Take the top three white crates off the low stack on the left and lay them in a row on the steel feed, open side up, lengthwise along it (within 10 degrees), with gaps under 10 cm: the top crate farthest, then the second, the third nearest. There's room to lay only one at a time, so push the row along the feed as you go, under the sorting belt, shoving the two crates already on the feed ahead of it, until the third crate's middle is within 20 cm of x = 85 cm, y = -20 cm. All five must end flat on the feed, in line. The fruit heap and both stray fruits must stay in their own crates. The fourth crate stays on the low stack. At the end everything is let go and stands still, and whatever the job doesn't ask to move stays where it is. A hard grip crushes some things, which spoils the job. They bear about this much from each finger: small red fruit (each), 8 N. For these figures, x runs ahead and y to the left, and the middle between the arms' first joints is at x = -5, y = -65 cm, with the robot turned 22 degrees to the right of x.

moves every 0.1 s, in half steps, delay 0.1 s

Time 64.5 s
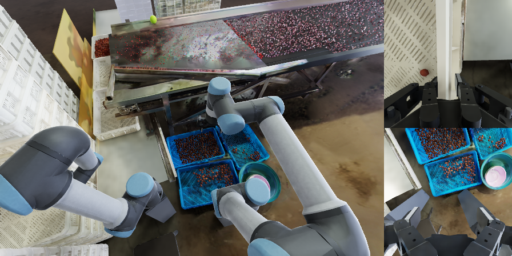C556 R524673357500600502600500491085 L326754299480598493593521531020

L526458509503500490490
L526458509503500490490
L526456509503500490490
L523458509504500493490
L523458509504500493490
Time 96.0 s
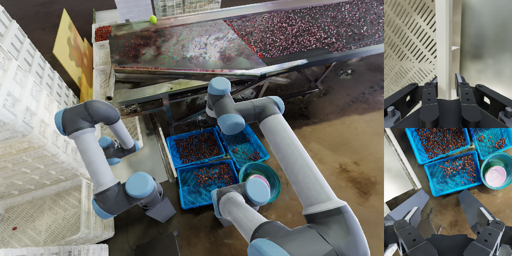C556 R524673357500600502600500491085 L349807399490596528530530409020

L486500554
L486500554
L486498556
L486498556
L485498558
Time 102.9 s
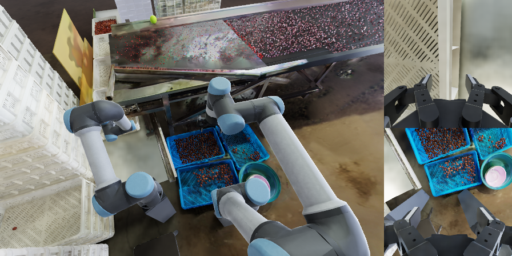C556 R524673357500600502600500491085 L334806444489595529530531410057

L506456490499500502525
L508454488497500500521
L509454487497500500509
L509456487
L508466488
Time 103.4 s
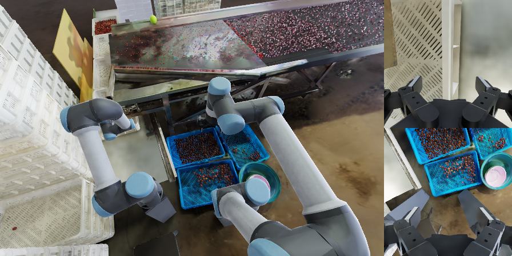C556 R524673357500600502600500491085 L334799443489595529530531410085

L506478492
L505488494
L505496497
L504500498
L504502498
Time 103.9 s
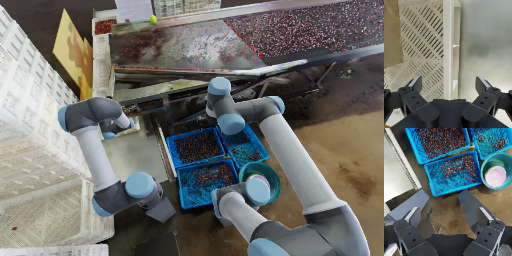C556 R524673357500600502600500491085 L335795442489595529530531410085

L504502498
L503502500
hold
hold
hold
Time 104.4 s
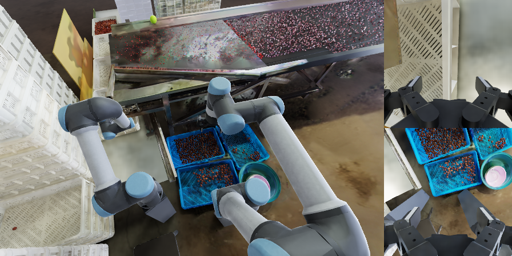C556 R524673357500600502600500491085 L335795442489595528530530410085

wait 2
L493504486501496498500
L477512447501482498500
L455522383498462499500
L433534307498438499500
L420540227497416497500
L434532266498428499500
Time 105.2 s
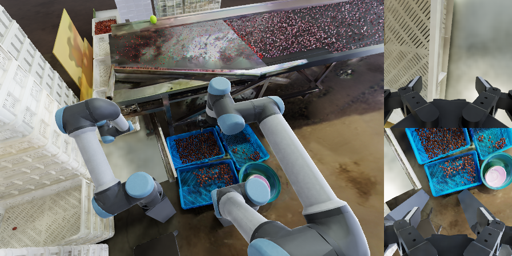C556 R524673357500600502600500491085 L330799427485596525546530416085

L440528215498412499500
L461518286498434499500
L468512229500416500500
L480506292500436500500
L492500228500416503500
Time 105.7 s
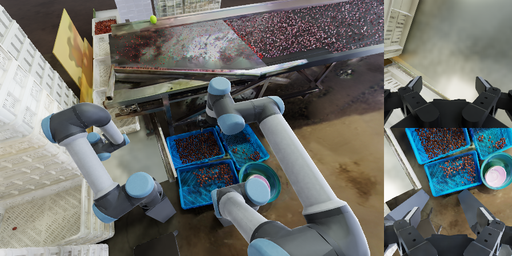C556 R524673357500600502600500491085 L322802389477596517575528441085

L498498289500436503500
L515488232500416503500
L516488293500436503500
L537476246502418504500
L559462217500408506500
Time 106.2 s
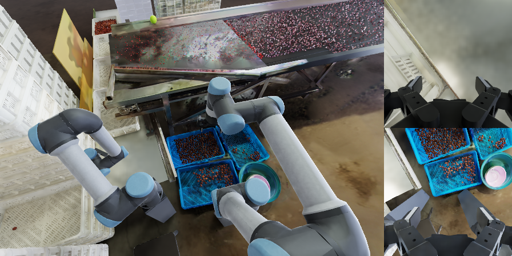C556 R524673357500600502600500491085 L323802357472596508591529470085

L552466269502424504500
L568456259502418507500
L577452274502422507500
L578450294502426507500
L567456334502440507500
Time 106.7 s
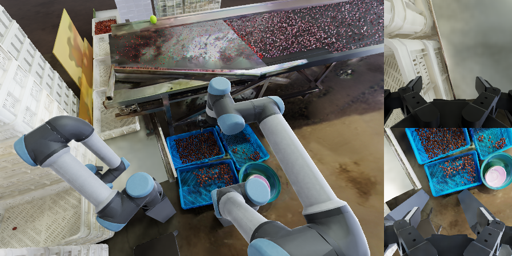C556 R524673357500600502600500491085 L333796318468595494594532513085

L548468388502460504500
L529480432500476503500
L515488463499488502500
L508494481500494500500
L503496490
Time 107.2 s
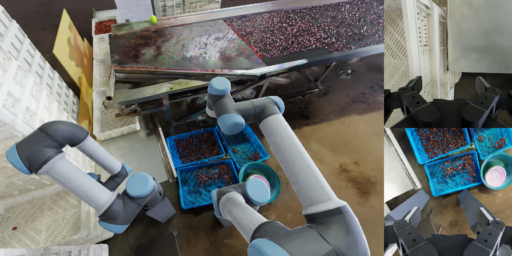C556 R524673357500600502600500491085 L338792305468594489590534529085

L502498494
L501500496
hold
hold
hold
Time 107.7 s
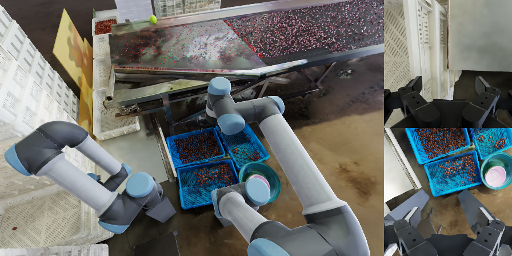C556 R524673357500600502600500491085 L339791303468594489589534530085

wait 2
L490502497
L480502493501500496500
L468504488501500493500
L459504486502500491500
L455504485503500490500
L452502485503500490500
L452502485503498490500
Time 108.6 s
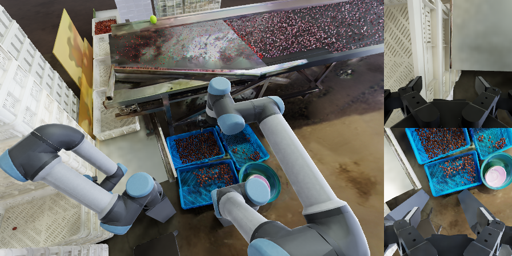C556 R524673357500600502600500491085 L335792302471595490590530530085

L462500489504498493500
L462504489504500493500
L462508489504500493500
L458510488504500493500
L456512487502500491500
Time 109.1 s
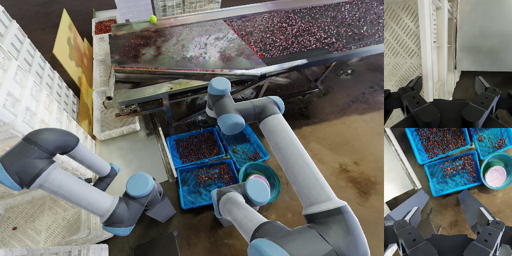C556 R524673357500600502600500491085 L329793300476597492592525531085

L454514487503500490500
L454514487503500490500
L459512489504500493500
L467518490504500493466
L472526492502500494466
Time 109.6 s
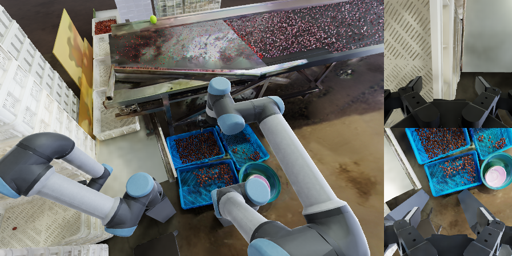C556 R524673357500600502600500491085 L323795298481598493593520531085

L477534493502500494466
L480540493501500493490
L481544494502500491478
L482546493502500491492
L482548493502500491500
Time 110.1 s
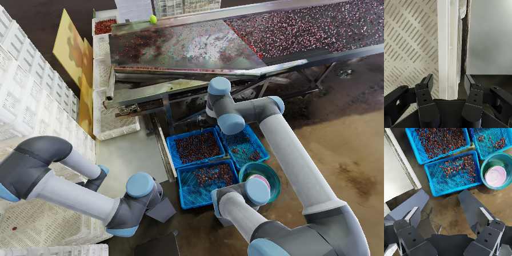C556 R524673357500600502600500491085 L319800297484599494593517532051

L487538494502500494500
L491528495500500497460
L494518498500500500460
L498510499499500502460
L498506499497500503490
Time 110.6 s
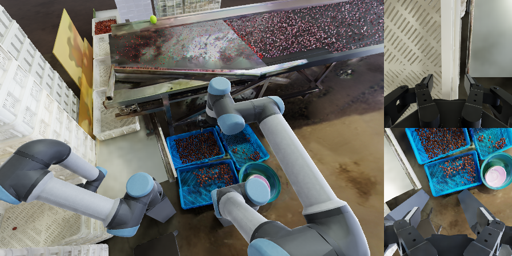C556 R524673357500600502600500491085 L317805296486599495594515532045

L500502500499500504460
L500498500498500506475
L500484500494500513483
L499472502492500522483
L497466500492500525482
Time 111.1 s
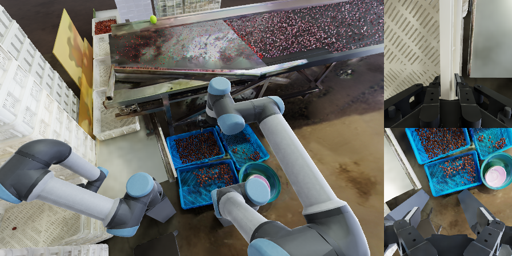C556 R524673357500600502600500491085 L317805296483598494593518532018

L500460503493500520490
L503456503496500515490
L507452504498500509490
L506448505
L508444506
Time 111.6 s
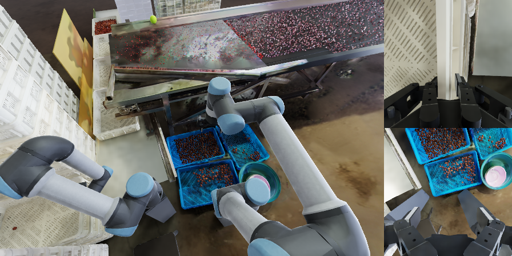C556 R524673357500600502600500491085 L318800296475596491591527531020

L506444508
L506444508
L506448508
L503460505
L502470504
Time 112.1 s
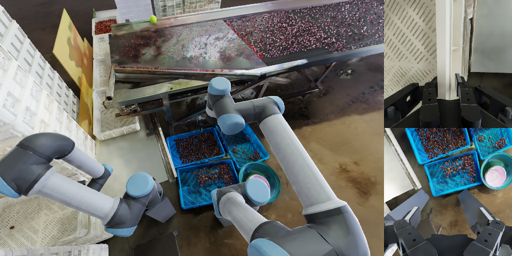C556 R524673357500600502600500491085 L320793296474596491591528531020

L497480503
L497486503
L496490502
L496490502
L496492502
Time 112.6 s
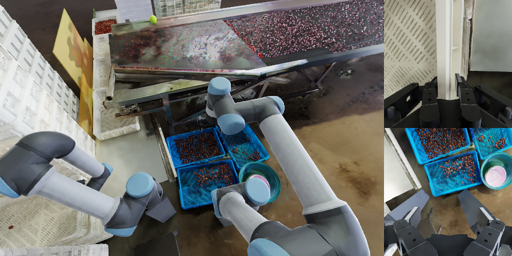C556 R524673357500600502600500491085 L320791297474596491591528531020

L496494502
L499496502
L499500502
hold
hold
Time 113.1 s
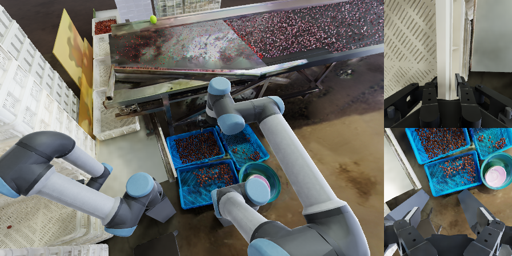C556 R524673357500600502600500491085 L320790297473596491591528531020

hold
L507492501500502497490
L512482502501502496490
L517470504501502493490
L522462505502500491490
L523458507502500491490
L523456507502500491490
L523456507502500491490
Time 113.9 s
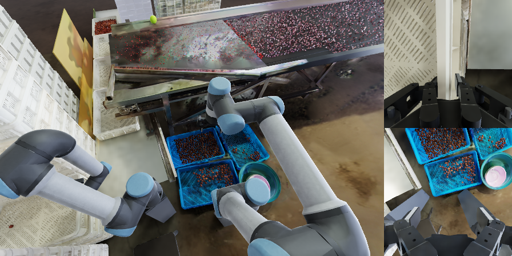C556 R524673357500600502600500491085 L322785297476597491592525531020

L523456507505500491490
L525456508505500491490
L525456508505500491490
L526456506503500490490
L526456506503500490490
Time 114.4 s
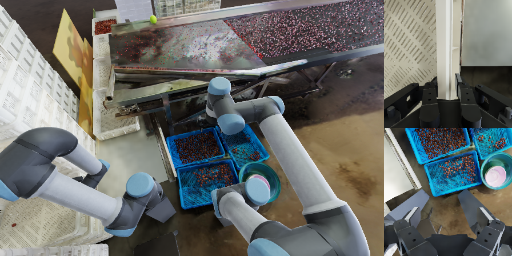C556 R524673357500600502600500491085 L325779299481598493593520531020

L526456506503500490490
L526456506503500490490
L525456508503500490490
L525456508502500491490
L525456508502500491490
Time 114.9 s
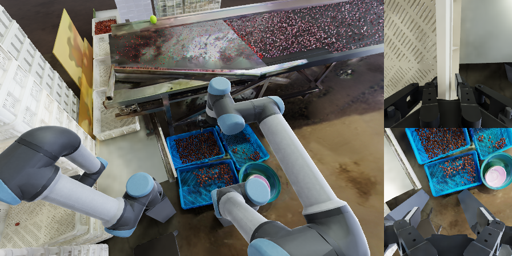C556 R524673357500600502600500491085 L329772299486599495594515531020

L525456508502500491490
L525456508505500491490
L525456508505500491490
L525456508505500491490
L525456508503500490490
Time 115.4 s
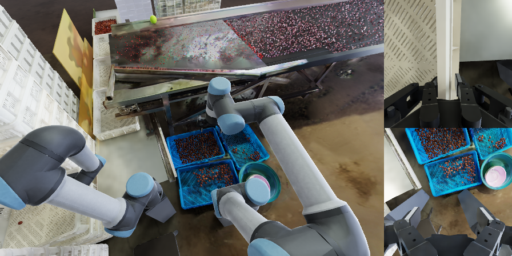C556 R524673357500600502600500491085 L333765301491600496594510532020

L526456506503500490490
L526456506503500490490
L525456508503500490490
L522454508503500490490
L521454510505500491490
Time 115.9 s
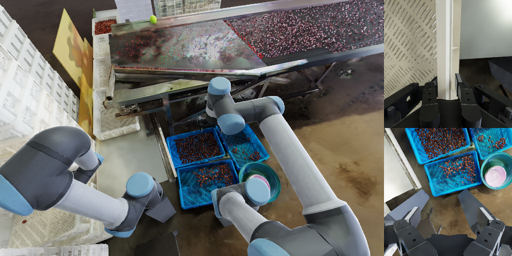C556 R524673357500600502600500491085 L336759302496600498595505532020

L521454510504500493490
L521454510504500493490
L522454511504500493490
L522454511503500490490
L522454511503500490490
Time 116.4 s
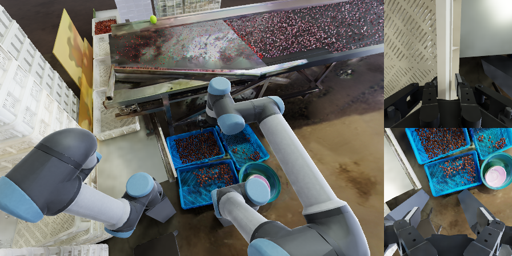C556 R524673357500600502600500491085 L340753303500600499595500532020

L516464509504500493490
L516464509504500493490
L516464509504500493490
L516460509504500493490
L519458508504500493490
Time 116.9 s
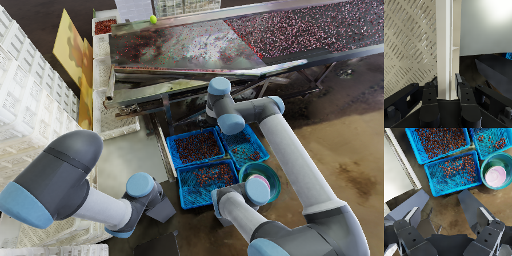C556 R524673357500600502600500491085 L343747304505600501595495532020

L521456510504500493490
L521454510505500491490
L522454511503500490490
L522454511503500490490
L522454511503500490490
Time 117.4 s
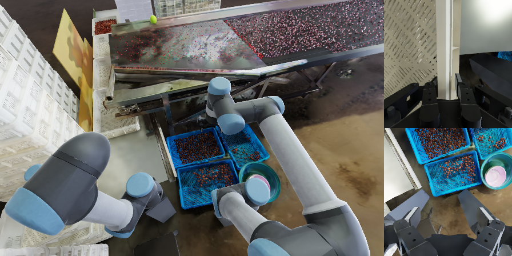C556 R524673357500600502600500491085 L347740305510600502594490532020

L521454510503500490490
L521454510505500491490
L521454510505500491490
L522454511505500491490
L522454511505500491490
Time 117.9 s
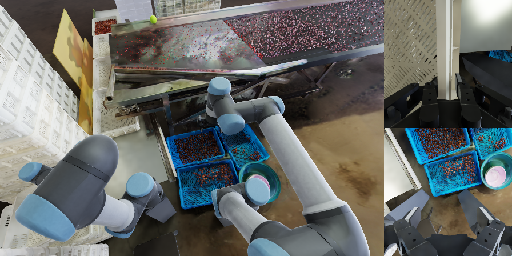C556 R524673357500600502600500491085 L350734306515599504594485531020

L522454511503500490490
L522452511503500490490
L522452511503500490490
L523452509503500490490
L523454509503500490490
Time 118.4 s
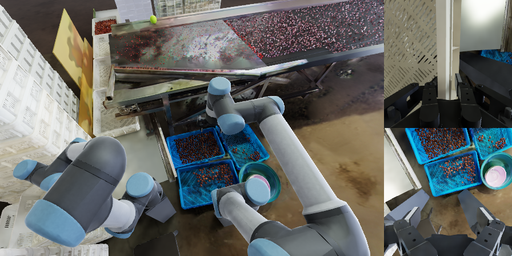C556 R524673357500600502600500491085 L353728307519598506593480531020

L523454509505500491490
L523454509505500491490
L522454511505500491490
L522454511505500488490
L522454511505500488490
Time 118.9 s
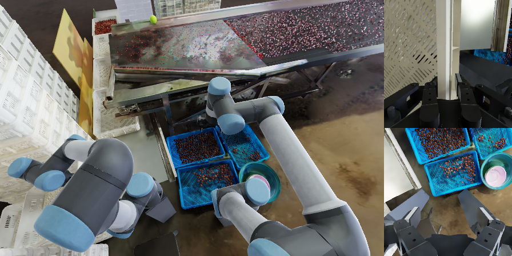C556 R524673357500600502600500491085 L357721308524597507592475531020

L516464509504500493490
L518464507504500493490
L518462507504502493490
L520460507503502490490
L523456507505502488490
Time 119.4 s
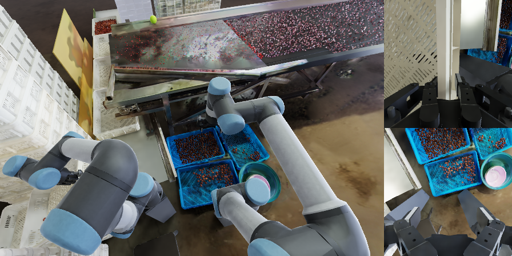C556 R524673357500600502600500491085 L360716309529595509590470531020

L523456507505502488490
L525454508505502488490
L525454508505500488490
L525454508505500488490
L525454505505500488490
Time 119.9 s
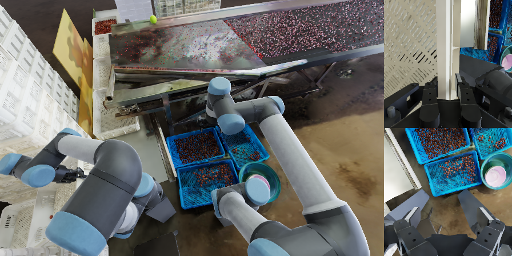C556 R524673357500600502600500491085 L364709310534593510589464529020

L526454504505502488490
L527454502505502488490
L527454502505502488490
L528454501505502488490
L527454499505502488490
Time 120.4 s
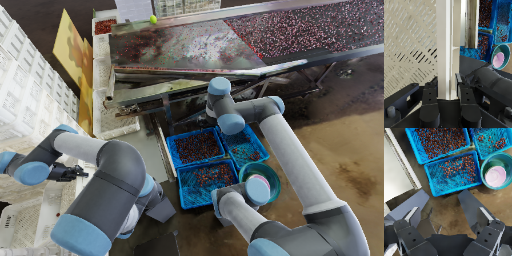C556 R524673357500600502600500491085 L368703311540591512586458528020

L527456499505502488490
L527456499506504487490
L528456498506504487490
L529456496506504487490
L531458495506506487490
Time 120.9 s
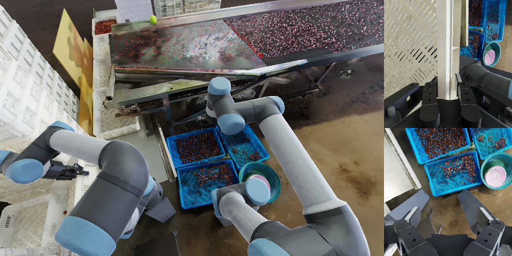C556 R524673357500600502600500491085 L372697311546588513584452525020

L531458492506506487490
L531458492503506487490
L531458492503506487490
L531458492503506487490
L531458492504506485490
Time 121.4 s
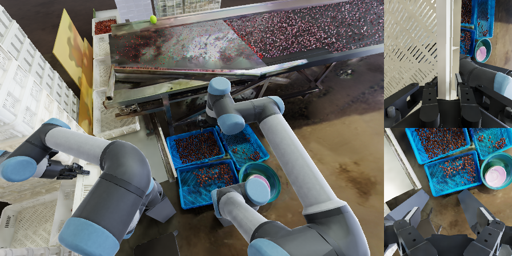C556 R524673357500600502600500491085 L376691310552584513581446522020

L532460490506508487490
L533462489505508488490
L534464487505510488490
L536464486503510487490
L536464486503512487490
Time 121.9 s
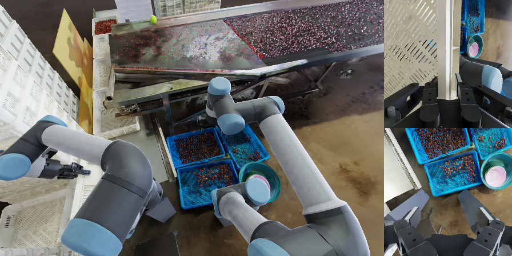C556 R524673357500600502600500491085 L381685308558580511579441517020

L536464486503512487490
L536464486503512487490
L530468489503510490490
L532470490502514491490
L534470494501518493490
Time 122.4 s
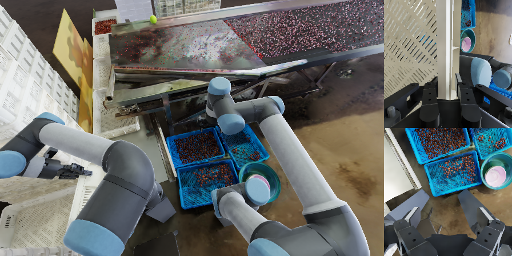C556 R524673357500600502600500491085 L387681306564576509576436512020

L536470494501524493490
L538468495501528493490
L532474496502524494490
L534474500501528496490
L533474504503534497490
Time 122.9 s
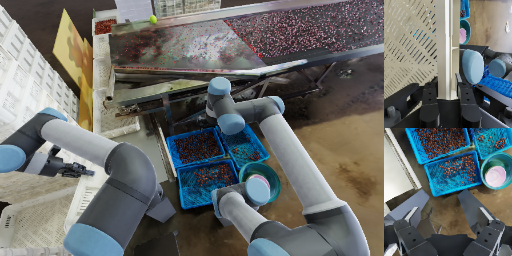C556 R524673357500600502600500491085 L392676305567574501574433503020

L532474506501536498490
L535472509501544498490
L536472510501548498490
L531474510501542498490
L529474512501548498490
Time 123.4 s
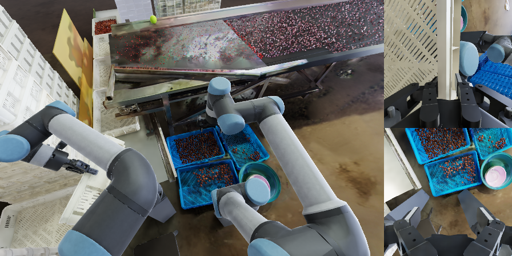C556 R524673357500600502600500491085 L397673305567574488573432488020

L530474515502552501490
L530474517502558501490
L531472519502562501490
L530472520502564501490
L529472519502566501490
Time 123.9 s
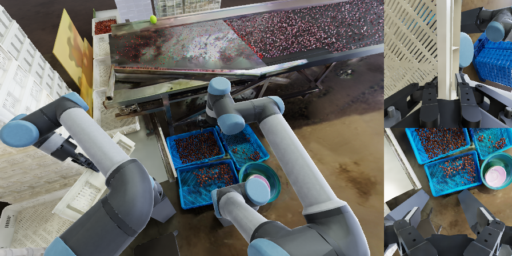C556 R524673357500600502600500491085 L401669307560574471567433468020

L527472520502566501490
L526474522502566501490
L520480517502550501490
L514486512502534501490
L508490506501520498490
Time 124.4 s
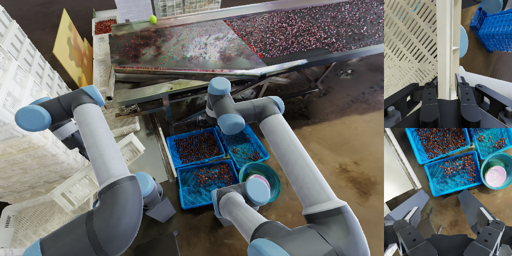C556 R524673357500600502600500491085 L405666310547575453554434448020

L505494504501510498490
L503496503
hold
hold
hold
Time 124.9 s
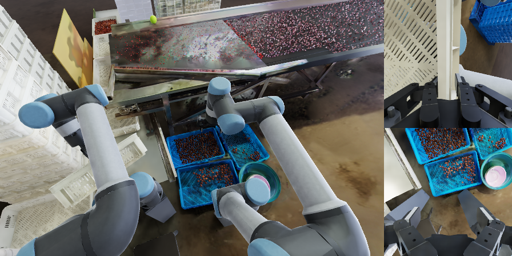C556 R524673357500600502600500491085 L405665311544575451550434444020

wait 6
L497506500
L489522507503502503490
L478546513509506502490
L465578520515510504490
L451608527520516507490
L440636530526520509490
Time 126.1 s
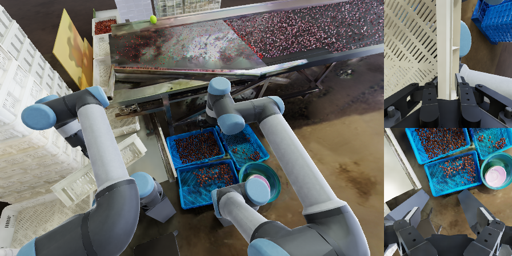C556 R524673357500600502600500491085 L403669313542577453550436441020

L430658533529522512490
L424676527532526514490
L421686522534528516490
L420690514533530517490
L425688505531530519490
